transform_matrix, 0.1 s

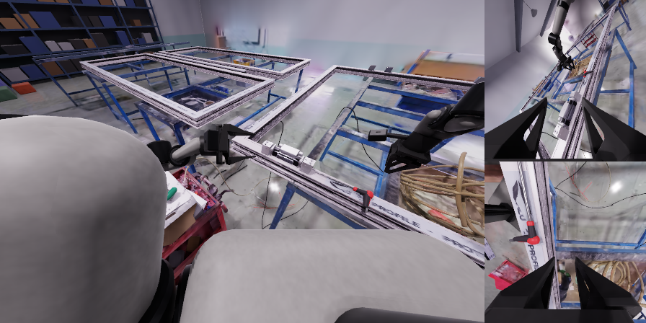R 369 -433 322, 1 0 -100, 77 -64 0, 33. L 354 37 429, 0 -100 0, -71 0 -71, 57. Base. Camera 65 61 664, 70 0 -72, 0 -100 0
right matrix: 0.636 0.771 0.007 0.369 0.771 -0.636 0.003 -0.433 0.007 0.003 -1.000 0.322; gripper: 0.033
left matrix: -0.708 -0.707 0.000 0.354 -0.002 0.001 -1.000 0.037 0.707 -0.708 -0.002 0.429; gripper: 0.057
base: 0.000 0.000 0.000

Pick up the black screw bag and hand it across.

right matrix: 0.636 0.772 0.008 0.369 0.772 -0.636 0.003 -0.433 0.007 0.004 -1.000 0.322
left matrix: -0.709 -0.705 0.000 0.354 -0.002 0.002 -1.000 0.037 0.705 -0.709 -0.003 0.429; gripper: 0.058
base: 0.005 -0.009 -0.004
